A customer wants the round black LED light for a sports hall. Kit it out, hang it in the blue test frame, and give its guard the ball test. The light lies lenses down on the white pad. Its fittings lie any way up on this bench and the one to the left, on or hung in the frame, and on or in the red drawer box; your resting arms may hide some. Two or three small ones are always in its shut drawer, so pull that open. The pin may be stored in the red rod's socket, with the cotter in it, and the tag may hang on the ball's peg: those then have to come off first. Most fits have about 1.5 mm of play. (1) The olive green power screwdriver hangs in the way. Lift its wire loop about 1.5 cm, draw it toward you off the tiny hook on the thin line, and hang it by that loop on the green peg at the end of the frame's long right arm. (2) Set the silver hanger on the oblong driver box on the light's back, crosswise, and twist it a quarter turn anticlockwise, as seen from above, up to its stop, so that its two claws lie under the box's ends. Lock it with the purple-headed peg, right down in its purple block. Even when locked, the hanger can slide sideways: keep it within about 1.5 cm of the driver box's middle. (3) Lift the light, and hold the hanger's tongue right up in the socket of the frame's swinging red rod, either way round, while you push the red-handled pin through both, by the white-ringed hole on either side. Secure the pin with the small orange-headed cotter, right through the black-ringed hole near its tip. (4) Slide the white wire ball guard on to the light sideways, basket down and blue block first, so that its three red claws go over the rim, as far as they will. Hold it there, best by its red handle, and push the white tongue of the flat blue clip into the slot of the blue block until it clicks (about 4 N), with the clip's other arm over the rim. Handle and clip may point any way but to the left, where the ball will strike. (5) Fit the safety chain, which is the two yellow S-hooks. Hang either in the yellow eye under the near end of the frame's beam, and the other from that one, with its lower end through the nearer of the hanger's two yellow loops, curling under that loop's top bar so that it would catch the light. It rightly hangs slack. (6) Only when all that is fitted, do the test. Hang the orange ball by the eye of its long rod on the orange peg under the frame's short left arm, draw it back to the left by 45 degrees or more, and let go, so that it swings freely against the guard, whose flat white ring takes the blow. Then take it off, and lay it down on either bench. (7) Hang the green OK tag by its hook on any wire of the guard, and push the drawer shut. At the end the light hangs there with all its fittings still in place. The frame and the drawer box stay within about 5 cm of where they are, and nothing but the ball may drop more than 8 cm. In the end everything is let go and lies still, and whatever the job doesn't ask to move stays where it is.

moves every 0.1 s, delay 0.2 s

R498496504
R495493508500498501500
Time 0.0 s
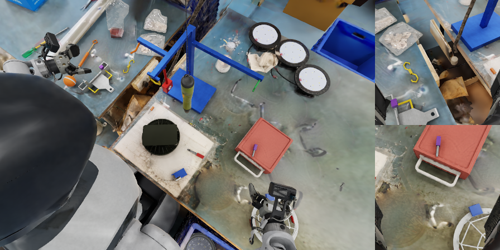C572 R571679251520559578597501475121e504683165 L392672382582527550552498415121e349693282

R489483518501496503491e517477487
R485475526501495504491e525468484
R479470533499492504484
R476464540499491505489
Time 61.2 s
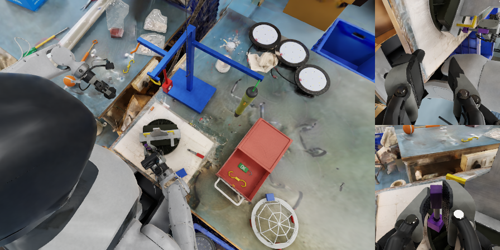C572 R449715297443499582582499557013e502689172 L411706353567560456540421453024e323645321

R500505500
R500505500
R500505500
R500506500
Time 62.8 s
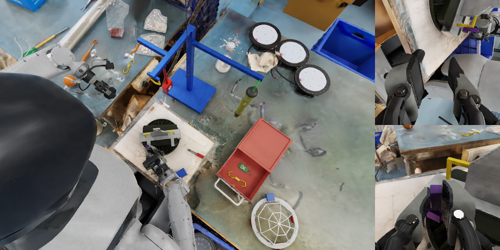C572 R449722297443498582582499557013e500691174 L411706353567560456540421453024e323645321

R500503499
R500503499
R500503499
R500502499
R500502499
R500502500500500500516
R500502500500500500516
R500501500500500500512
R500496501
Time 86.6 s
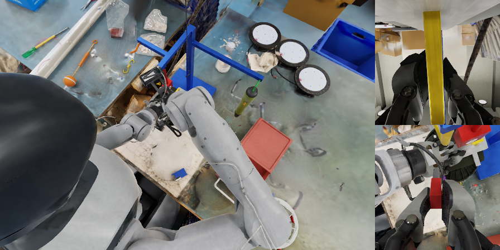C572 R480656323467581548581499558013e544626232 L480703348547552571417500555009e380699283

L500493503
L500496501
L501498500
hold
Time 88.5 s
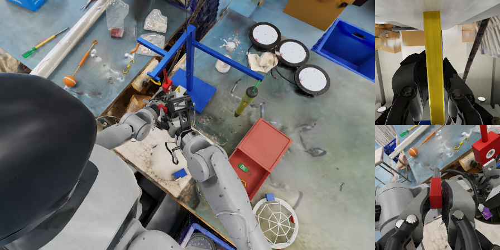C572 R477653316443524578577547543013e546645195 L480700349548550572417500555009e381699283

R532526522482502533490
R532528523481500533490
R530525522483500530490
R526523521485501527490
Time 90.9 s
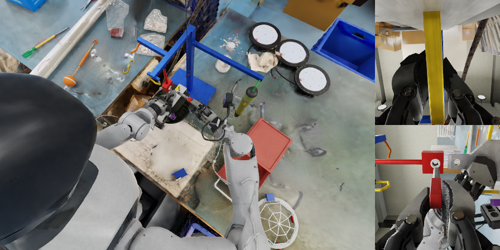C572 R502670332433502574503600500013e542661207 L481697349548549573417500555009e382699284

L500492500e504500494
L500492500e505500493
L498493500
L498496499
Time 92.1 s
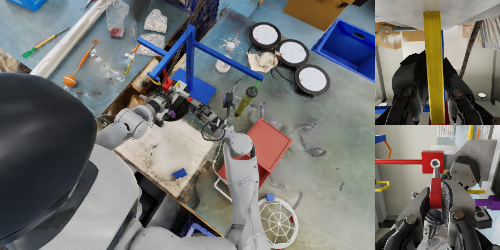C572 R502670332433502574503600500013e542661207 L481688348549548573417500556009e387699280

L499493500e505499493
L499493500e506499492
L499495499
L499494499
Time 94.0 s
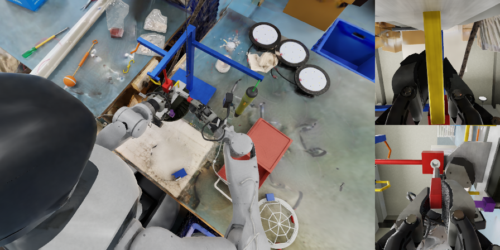C572 R502670332433502574503600500013e542661207 L480686348548551572417500556009e390698279

L500502500
L500502500
L499502500
L499502499
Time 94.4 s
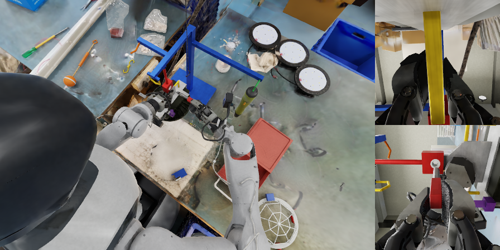C572 R502670332433502574503600500013e542661207 L481686348548550572417500556009e390698278

L500502499
L500501499
hold
L500500499
hold
L500498500
L500498500
L500497500
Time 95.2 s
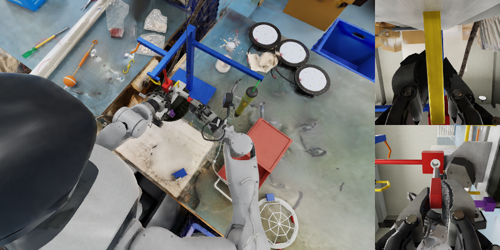C572 R502670332433502574503600500013e542661207 L480687348548550572417499556009e390698278

L501496500
L501496500
L501497500
L501496500
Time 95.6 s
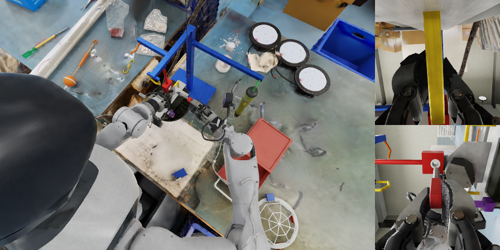C572 R502670332433502574503600500013e542661207 L480686348548551572417499556009e390698279

L501496500
R498499501 L501496501
R496499502501501500490 L501496501
R496499502 L501497501
R495500501 L501498501
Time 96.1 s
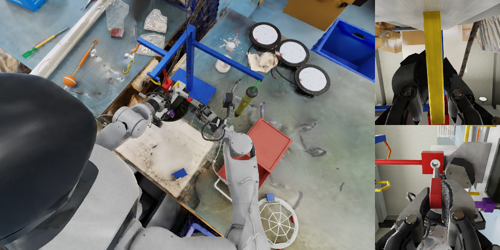C572 R502670332434501575503600500013e542661207 L480686348547551572417499556009e390698279

R495500501
R495501501 L500499501
R495501501501500500490 L500500501
R494501502 L500501501
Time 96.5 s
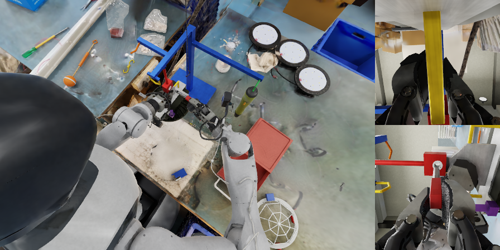C572 R500669333434501575503600502013e542661207 L480686348548551572417499556009e390698279

R494501502 L500502501
R495502502 L499502501
R495502502 L499503500
R495502501 L499504500
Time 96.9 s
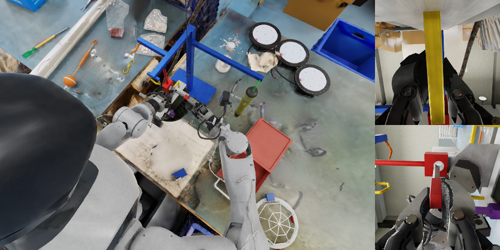C572 R498669334434500575503600503013e542662208 L481686348548551572417500556009e390698279

R495502501 L499504500
R495502502 L499504500
R495502502 L499504500
R495501502 L499504500
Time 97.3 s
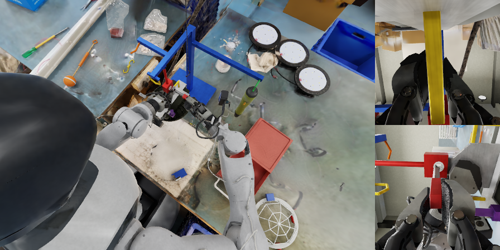C572 R497669334434500575503600503013e542662209 L481686348548550572417500556009e390698278

R495502503 L499504500
R495501503 L499504499
R495501502 L499503499
R495501503
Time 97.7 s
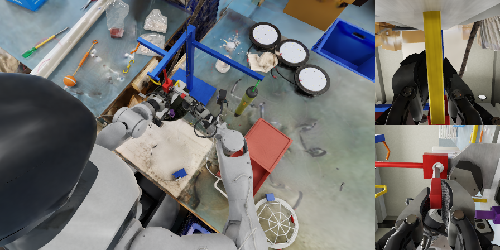C572 R495669335434500575502600502013e542663210 L480686348548550572417500556009e389698278

R494501503 L500501500
R495501502 L500500500
R495500502 L500499500
R495500503 L500497500
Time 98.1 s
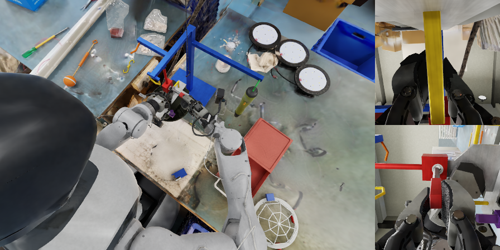C572 R494670337434500575502600502013e541663211 L480687348548550572417500556009e389698278

R494500503 L500497500
R494499503 L501496500
R495499503 L501496500
R495499503 L501496500
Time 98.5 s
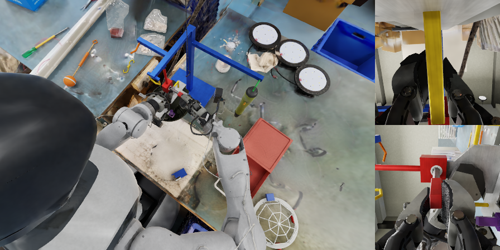C572 R492670338434500575503600502013e541664212 L480687348548550572417499555009e389698278

R494499503 L500496500
R495499502 L500496500
R495499502 L501495500
R495499503e497506503 L501495500
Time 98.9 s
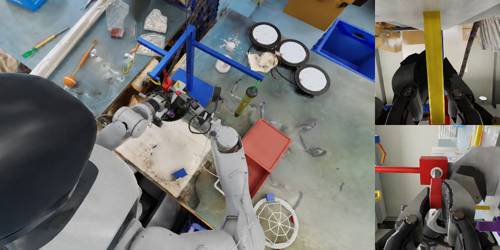C572 R490670339434500575502600502013e541664213 L480686348548551572417499556009e390698279

R494499503e497506503 L501495500
R495499502 L501495501
R495500502 L501495500
R495499503 L501495500
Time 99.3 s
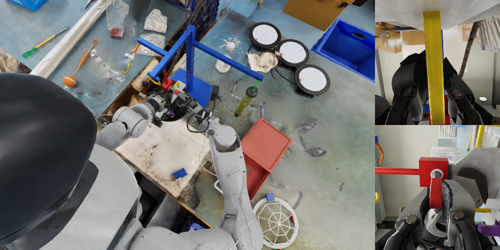C572 R489670340434500575503600502013e540665214 L480686348547551572417499556009e390698279

R494499503 L501495501
R495500503 L501496501
R495500502 L500497501
R495500503 L500498501
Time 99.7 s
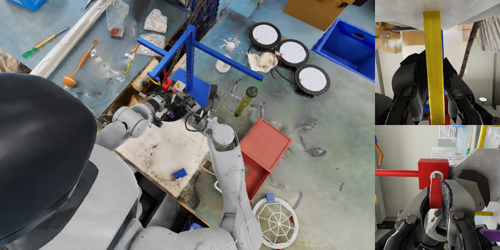C572 R487670341434500575503600502013e539666215 L480686348547551571417499556009e390698279

R494499503 L500499501
R495499503 L500500501
R495499502
R495499503 L500501501
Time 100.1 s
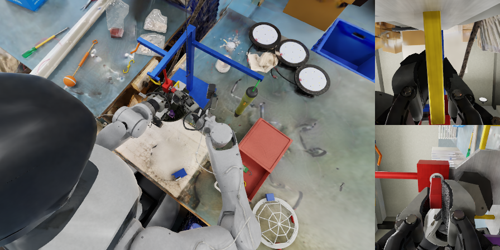C572 R486670342434500575502600502013e539667216 L480686348548551571417500556009e390698279

R495499503 L500502501
R496499501 L500503500
R498499500 L499503500
L499503500
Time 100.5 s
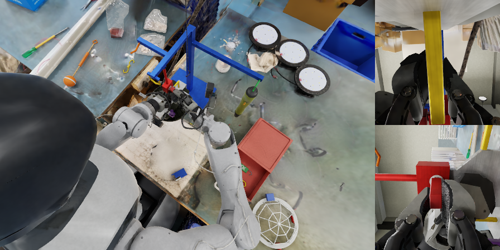C572 R484670343434500575503600502013e539667217 L481686348548550572417500556009e390698279

L499504500
L499504500
L499504500
L499503499
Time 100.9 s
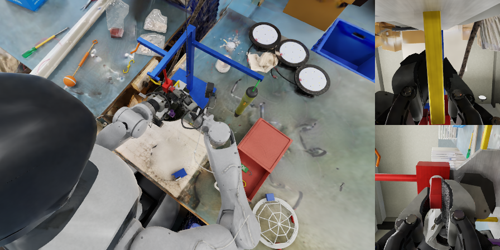C572 R484670343434500575503600502013e539667217 L481686348548550572417500556009e390698278

L499503499
L500504500
L500505500
L501506500
L501507500500500500493
L500507500
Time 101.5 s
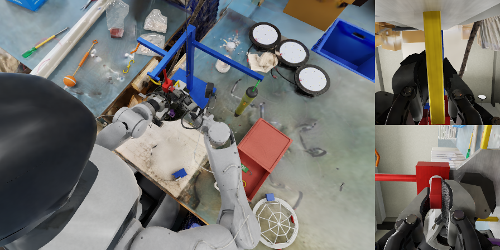C572 R484670343434500575503600502013e539667218 L481687348548549572417500556009e389698278

L500506499
L499506499
L499506499
L499506499
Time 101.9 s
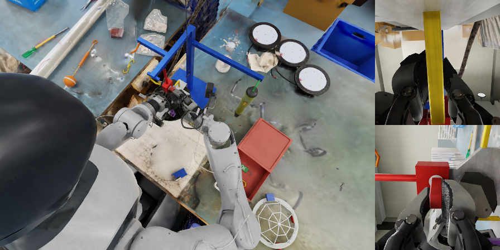C572 R484670343434500575503600502013e539667218 L481687349549548573417500556009e389699278

L500506499
L500506499
L499506499
R499500500501500500516 L499506499499500501523
R499500500501500500516 L500505499499500501523
R500501500500500500512 L500506499498500501517
R502504501 L500505498
R502504501 L500503499
R502503501
